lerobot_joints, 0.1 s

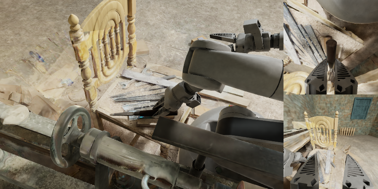R joints -127 4 9 -163 6 -16 5, 338 -274 287, 93 -3 -36, -3 -100 1, 119. L joints -42 1 139 -110 10 52 -46, 484 -10 67, 52 5 -85, -27 96 -11, 31. Camera 316 634 981, 22 -60 -77, -94 -34 0
{"right_j1.pos": -127.5, "right_j2.pos": 4.0, "right_j3.pos": 9.2, "right_j4.pos": -162.5, "right_j5.pos": 5.8, "right_j6.pos": -16.2, "right_j7.pos": 5.3, "right_grip.pos": 99, "left_j1.pos": -42.2, "left_j2.pos": 1.4, "left_j3.pos": 138.6, "left_j4.pos": -109.9, "left_j5.pos": 10.5, "left_j6.pos": 52.3, "left_j7.pos": -46.0, "left_grip.pos": 25}

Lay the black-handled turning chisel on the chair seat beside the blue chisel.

{"right_j1.pos": -127.5, "right_j2.pos": 4.0, "right_j3.pos": 9.2, "right_j4.pos": -162.5, "right_j5.pos": 5.8, "right_j6.pos": -16.2, "right_j7.pos": 5.3, "right_grip.pos": 99, "left_j1.pos": -42.2, "left_j2.pos": 1.5, "left_j3.pos": 138.7, "left_j4.pos": -110.1, "left_j5.pos": 10.5, "left_j6.pos": 52.2, "left_j7.pos": -46.0, "left_grip.pos": 0}
